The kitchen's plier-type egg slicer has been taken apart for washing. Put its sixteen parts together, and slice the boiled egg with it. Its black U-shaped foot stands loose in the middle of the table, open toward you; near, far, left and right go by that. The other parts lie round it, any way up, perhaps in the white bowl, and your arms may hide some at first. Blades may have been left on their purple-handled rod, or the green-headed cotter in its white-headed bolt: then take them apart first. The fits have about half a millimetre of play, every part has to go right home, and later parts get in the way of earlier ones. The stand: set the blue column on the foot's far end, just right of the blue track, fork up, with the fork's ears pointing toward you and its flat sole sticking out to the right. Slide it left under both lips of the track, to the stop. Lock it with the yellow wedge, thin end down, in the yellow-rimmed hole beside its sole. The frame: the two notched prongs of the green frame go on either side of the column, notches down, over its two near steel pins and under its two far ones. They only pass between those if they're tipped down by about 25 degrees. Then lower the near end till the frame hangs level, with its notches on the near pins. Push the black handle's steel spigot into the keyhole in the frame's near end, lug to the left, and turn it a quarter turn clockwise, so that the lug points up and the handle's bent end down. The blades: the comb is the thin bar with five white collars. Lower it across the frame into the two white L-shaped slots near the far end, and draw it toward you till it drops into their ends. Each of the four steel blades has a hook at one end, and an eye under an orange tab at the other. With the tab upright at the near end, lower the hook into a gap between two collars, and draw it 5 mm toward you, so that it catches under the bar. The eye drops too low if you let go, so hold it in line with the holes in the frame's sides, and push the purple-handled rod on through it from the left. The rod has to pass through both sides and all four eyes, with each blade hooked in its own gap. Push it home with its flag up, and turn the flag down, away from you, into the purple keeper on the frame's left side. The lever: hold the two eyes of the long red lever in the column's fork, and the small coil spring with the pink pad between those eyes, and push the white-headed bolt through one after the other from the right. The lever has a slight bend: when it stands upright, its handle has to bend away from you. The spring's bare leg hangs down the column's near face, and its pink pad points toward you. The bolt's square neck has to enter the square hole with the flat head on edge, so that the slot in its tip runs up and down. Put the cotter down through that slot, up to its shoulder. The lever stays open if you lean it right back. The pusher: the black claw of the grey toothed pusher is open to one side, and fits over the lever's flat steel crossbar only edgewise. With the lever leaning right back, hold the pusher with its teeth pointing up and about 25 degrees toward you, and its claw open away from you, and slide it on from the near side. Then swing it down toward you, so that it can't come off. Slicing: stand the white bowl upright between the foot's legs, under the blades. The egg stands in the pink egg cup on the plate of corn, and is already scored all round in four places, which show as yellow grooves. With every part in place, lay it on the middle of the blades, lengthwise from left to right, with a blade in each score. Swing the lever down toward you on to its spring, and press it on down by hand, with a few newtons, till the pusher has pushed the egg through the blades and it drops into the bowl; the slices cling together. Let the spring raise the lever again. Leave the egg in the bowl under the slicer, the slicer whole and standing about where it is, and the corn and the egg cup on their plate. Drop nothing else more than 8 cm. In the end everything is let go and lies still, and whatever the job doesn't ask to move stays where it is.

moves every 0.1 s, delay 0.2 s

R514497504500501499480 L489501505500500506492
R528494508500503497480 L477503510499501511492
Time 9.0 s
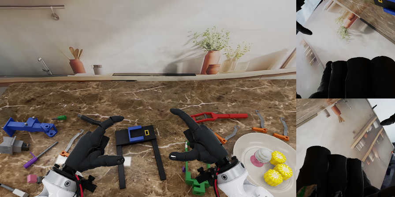C546 R517606314401497510490516402099e580593200 L481606309599499512488496599096e412592196

R534492510501504497492 L472501512500500513500
R533492509501504497485 L473501512500500513493
R534493509500503497484 L473501512500501513492
R532493509500503497495 L473500512500500513500
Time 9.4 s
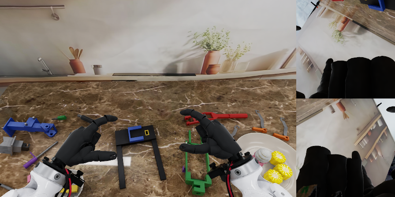C546 R527604317401500514486517402074e584591201 L473608313598514511490496599086e407589198

R532493509501503496486 L473501512500500513493
R534493509501503496484 L473501512500501513493
R533494509500504497495 L473501513500500513500
R533494509500504497500 L473502513499500513493
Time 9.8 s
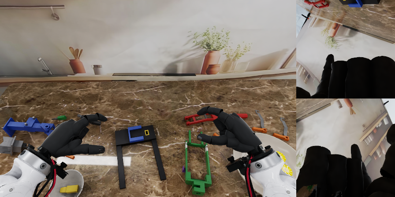C546 R540600321402504518483518403050e589588201 L463609317594532509492495600074e400586201

R535494509500504497500 L472503512499500513492
R534494509500503497500 L473502512500500513500
R533493509500503497500 L473503512499500513493
R534492510501504496500 L472503513499501513493
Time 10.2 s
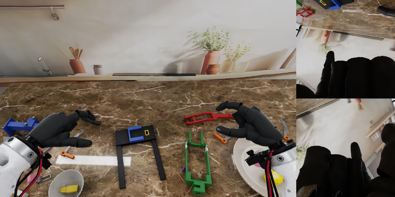C546 R553598325403508523479519404046e594585202 L453610322587549508493494600065e394582206

R533492510501504497500 L472502512500500512500
R519496506 L470502513500500514492
R507499502 L467503514499501516492
R500500500 L475502512499501512500
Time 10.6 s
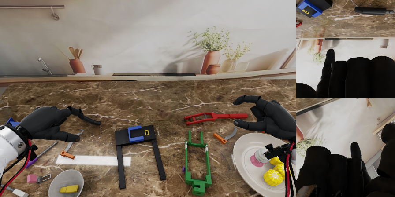C546 R565595328404511527475521405046e598583203 L442611326576564507495494600055e389577210

L476503511499500512493
L472505512499500515492
L476503510499500512500
L476503510499501511500
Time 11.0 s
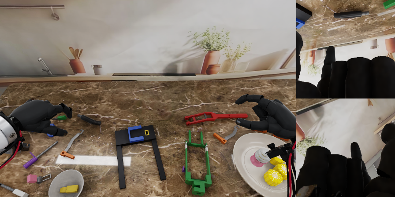C546 R566595328405511528475521405046e598582203 L431613331562578506497495600043e385573215

L471505512499501514500
L475503511499500512500
L476503511499501512500
L471504512499501515500
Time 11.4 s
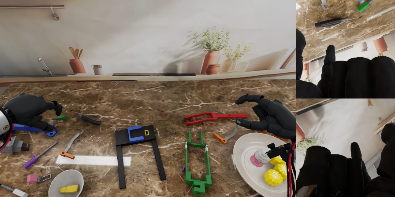C546 R566595328405511527475521405046e598582203 L420614336547588505499495600041e383570219

L475503511499500511500
L476503510499500511500
L470505512499500515500
L476503510499500512500
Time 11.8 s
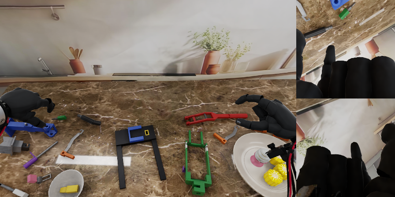C546 R566595328405511527475521405046e598582203 L410615340531595503501496600041e382568224

L477503510499501511500
L475504510499501512500
L476503510499500511500
L487502506499500506500
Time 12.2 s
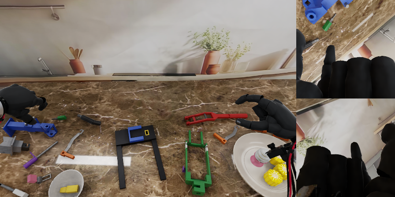C546 R566595328405511527475521405046e598582203 L399617345512599502503498600041e382566228

L490502505499500505500
L489503505499500506500
L489503505499500506500
L491503504499500505500
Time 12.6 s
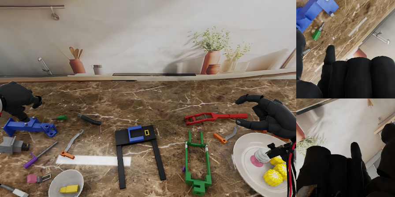C546 R566595328405511527475521405046e598582203 L393617347502600501503499600041e383566231

L492502503500500503500
L493502502500500503500
L493502502499500504500
L493502502499500504500
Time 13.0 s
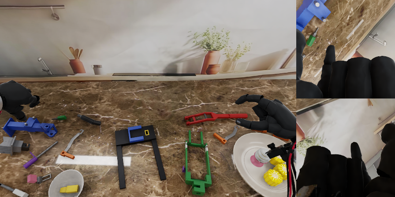C546 R566595328405511527475521405046e598582203 L389618349495600501503499600041e383565233

L495501502
L497501501
hold
hold
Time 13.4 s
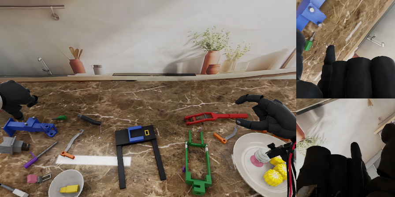C546 R566595328405511527475521405046e598582203 L387618350491600500503500600041e384565234

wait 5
L503512500
L505521499
L506524497
L502513498
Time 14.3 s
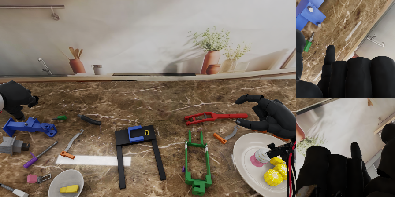C546 R566595328405511527475521405046e598582203 L387620350491600501503499600041e384566235

L501510499
L501510499
L503512498
L502510499
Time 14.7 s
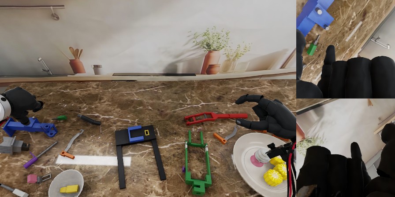C546 R566595328405511527475521405046e598582203 L389626350491600501503500600041e386568235

L502509499
L501508499
L501508499
L501508499
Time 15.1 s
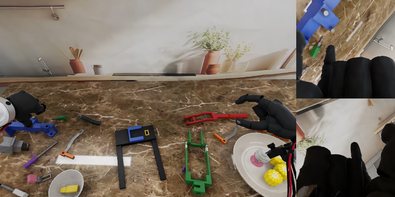C546 R566595328405511527475521405046e598582203 L390630350491600500503500600041e387569235

L501505499
L500502499
hold
hold
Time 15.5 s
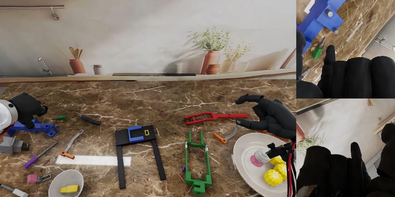C546 R566595328405511527475521405046e598582203 L390632349491600500503500600041e388570235

L499512500
L498521501
L499519499
L498514500
L499513501
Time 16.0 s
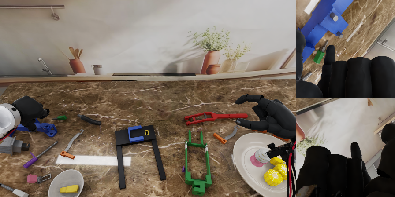C546 R566595328405511527475521405046e598582203 L390637349491600500503500600041e389571236

L500514500
L499508500
L499506500
L499506501
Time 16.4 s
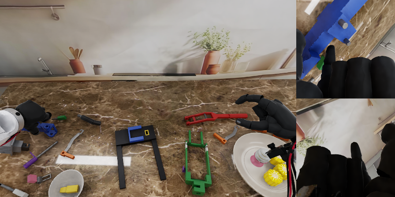C546 R566595328405511527475521405046e598582203 L390642349491600500503500600041e391573237

L500508500
L500506500
L503504500500500500485
L505503501500501500485
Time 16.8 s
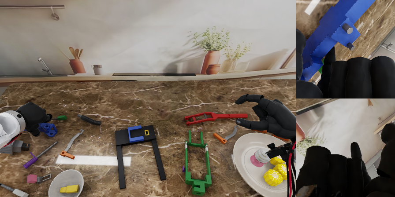C546 R566595328405511527475521405046e598582203 L389645349491600500503500600041e392573238

L504502500500501500495
L503501500500500500477
L502500500500500500476
L502500500500500500484
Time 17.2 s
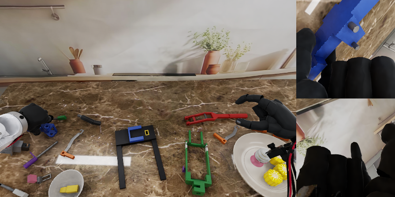C546 R566595328405511527475521405046e598582203 L390646349491600500504500600022e392574238

L502500500500500500484
L501500500500500500484
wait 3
R488509500502496494500 L502487500
R476517500504493488500 L503474500
R477516500503493491500 L501472503502500499490
R479514500503494492500 L512474502502499494490
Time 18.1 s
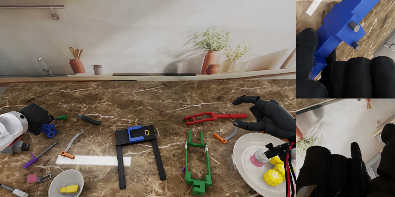C546 R563597328405517525480524405046e598583204 L391644349491600499504501600020e392573237

R479515501504494490500 L522476500502498490490
R476516500504493490500 L528473501503499488490
R477516500504493490500 L528475501503498488490
R476516500503493490500 L528476501502498488490
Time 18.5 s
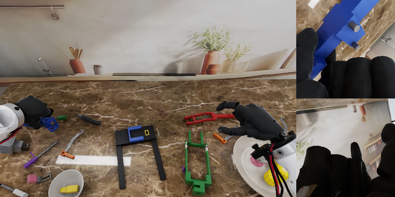C546 R554604328406530517493531405046e596584208 L398634349501600501502499600020e389572235

R476516500503493490500 L530477501502498487490
R485509500502496494500 L519484501502499492490
R485510500502496494500 L519485501502499492490
R480514500504494490500 L525482500502498489490
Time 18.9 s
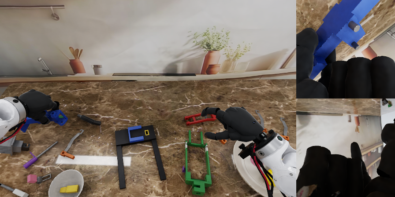C546 R545610328410542510506535407046e595586213 L409626349518598503499497600020e389573232

R475516500504493490500 L531478501503498487490
R475516500504493490500 L531479500503498487490
R475517500504492489500 L531480500503498486490
R476516500503493490500 L530482500503498487490
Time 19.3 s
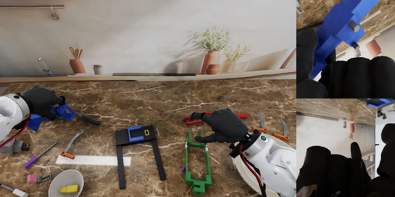C546 R537616328416554506519538410046e593586216 L420620348533594506496495600020e391576231

R476516500503493490500 L530483500502498487490
R475517500504493489500 L533484500502498486490
R476515500504493490500 L530485501503498487490
R475516500504493490500 L531486500503498487490
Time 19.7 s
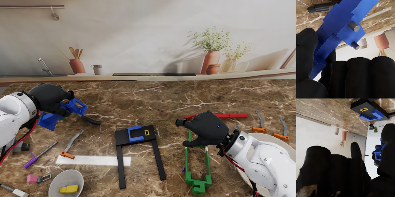C546 R528623328425567500534539414046e591587221 L432613348550586510492494599020e394579230

R474518500504493488500 L533486500503498486490
R476516499504493490500 L530488499502498487490
R476515499504493490500 L530491499502498487490
R475518500504492488500 L533491500503498485490
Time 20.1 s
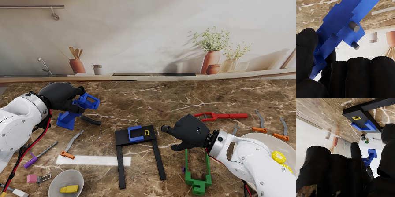C546 R518629328437578498548537420046e587588227 L446609348565574514487493599020e399584228

R476515500503493490500 L530493500502498487490
R487508500502497495500 L529494500502498487490
R497503500 L534495499502498485490
L531498498502498487490
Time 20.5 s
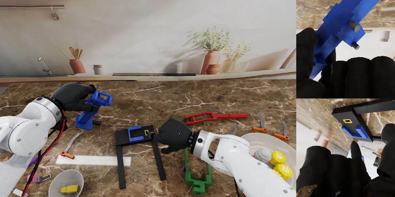C546 R509635328448586497560533427046e584589232 L458606347578560518483493598020e406589227

L530501499502498488490
L533501499502498486490
L531502498501499487490
L530503499501499487490
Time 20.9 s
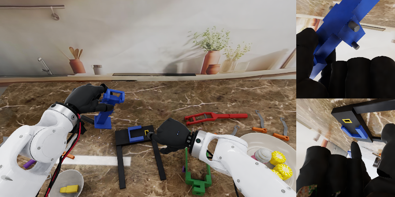C546 R509636328449586497560533427046e583589232 L471605347587544522479493597020e415593226

L533503500501498486490
L531505498501498487490
L531506498501498487490
L531506499501498487490
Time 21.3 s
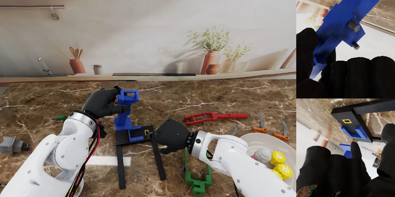C546 R509636328449586497560533427046e584589232 L484605347593526525475495597020e426596225

L531506498501499488490
L517504499501499493490
L512506500500499495490
L512507501501499494490
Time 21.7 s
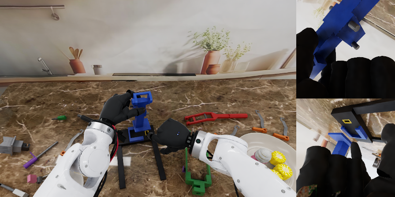C546 R509636328449586497560533427046e584589232 L495607346596509528472498596020e435598224

L514508500501500494490
L510507500500500496490
L507505500500500497490
L504504501
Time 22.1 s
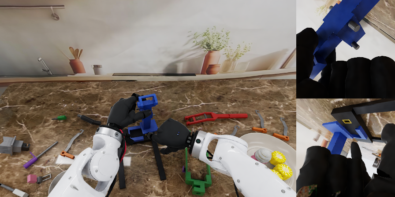C546 R509636328449586497560533427046e584589232 L500610346596502529471499596020e439598225

L502506501
L500506501
L500506500
L500505501
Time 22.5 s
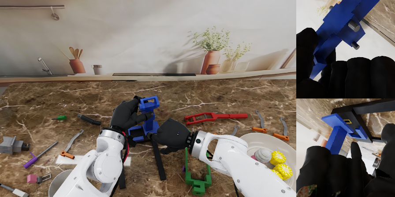C546 R509636328449586497560533427046e584589232 L501613346596500529471500596020e441598225

L501502501
hold
L501498501
hold
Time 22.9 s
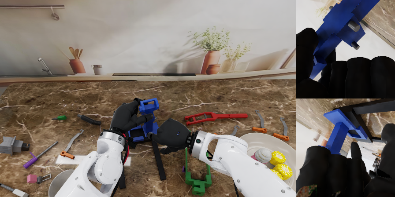C546 R509636328449586497560533427046e584589232 L501615346596500529471500596020e441598226

hold
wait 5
L500503499
L500506498
L500505499
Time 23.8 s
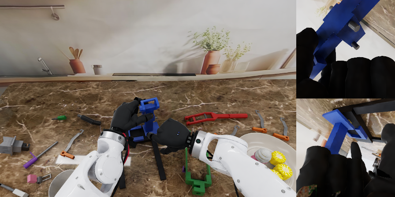C546 R509636328449586497560533427046e584589232 L501615346596500529471499596020e441598226

L500504499
L500504499499500499490
L500505499
L500505500
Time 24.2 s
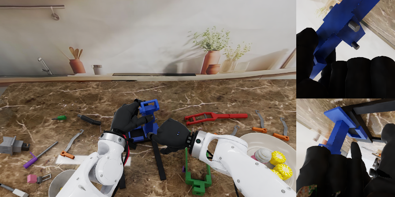C546 R509636328449586497560533427046e584589232 L501616346596500529471500596020e441598226

L499503500
hold
hold
hold
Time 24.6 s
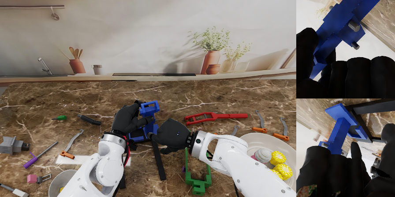C546 R509636328449586497560533427046e584589232 L501618345596499529471500596020e441598226

L497500500
L496500500
L495500500
L494500500
L495500501
L497500503
L497500502500502500490
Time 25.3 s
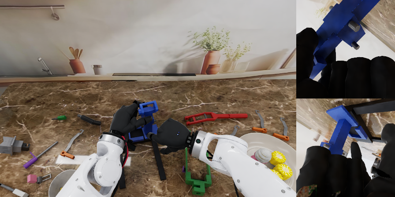C546 R509636328449586497560533427046e584589232 L500618345596499529471501596020e441598226

L495500500500504500490
L492501499500505501490
L492501499500504501490
L492500500500503500490
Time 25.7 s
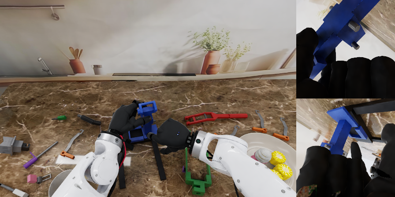C546 R509636328449586497560533427046e584589232 L499618345597499524476500597020e439598227

L492501499500504500490
L494501500
L496501502
L497501501
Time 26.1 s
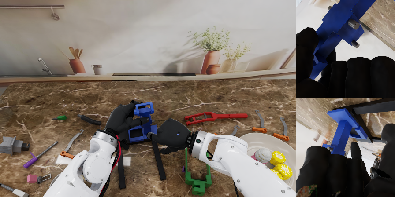C546 R509636328449586497560533427046e584589232 L498617344598499518482500598020e436597228

L497501501
L498501501
L498501501
L498501501
L498501501
L498501501
L498501500
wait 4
L503501501499498502490
L506501501499496503490
L509500500499496503490
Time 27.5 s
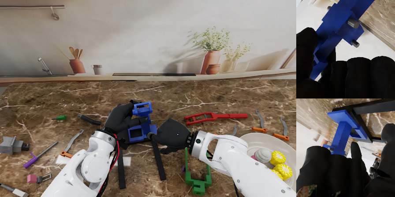C546 R509636328449586497560533427046e584589232 L497617345598500519481500598020e436597228

L510500499499496503490
L511500499499497503490
L511500499499497503490
L508499499
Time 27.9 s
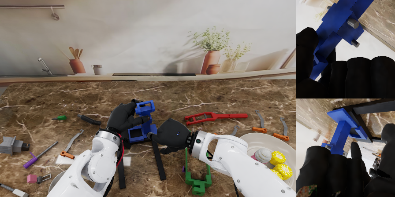C546 R509636328449586497560533427046e584589232 L498618346596505526474501597020e438598226

L506499498
L503500499
L503500499
L503499499
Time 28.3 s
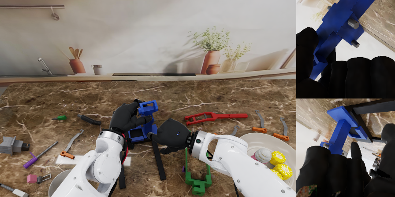C546 R509636328449586497560533427046e584589232 L500618346596507528472501596020e439598226

L503499499
L503500499
L503500499
L503499499
L503499499
L503500499
L503500499
L503499499
L503499499
L503500499
L503500499
L503499499
L503499499
L503500499
L503500499
L503499499
L503499499
L503500499
L503500499
L503499499
L503498499500499500490
L503497499
L503499499
L503501499
L503501499
L503500499
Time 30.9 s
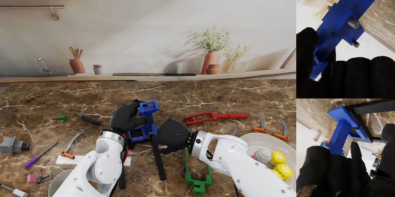C546 R509636328449586497560533427046e584589232 L500618346595508529470501596020e440598225

L503500499
L503500499
L503500499
L503500499
L503500499
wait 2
